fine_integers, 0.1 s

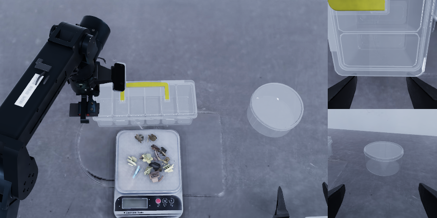R 238 -291 112, 97 8 -22, 9 -99 4, 88. L 451 162 67, 4 1 -100, -100 -6 -5, 58. Camera 8 14 892, 46 -3 -89, 2 -100 4
23768,-29076,11163,-24214,-1482,-19469,8780,45135,16179,6691,-22561,21325,-420,5811

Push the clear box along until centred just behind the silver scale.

23770,-29076,11167,-24212,-1480,-19470,8780,45149,15970,6288,-22660,21303,-310,5804
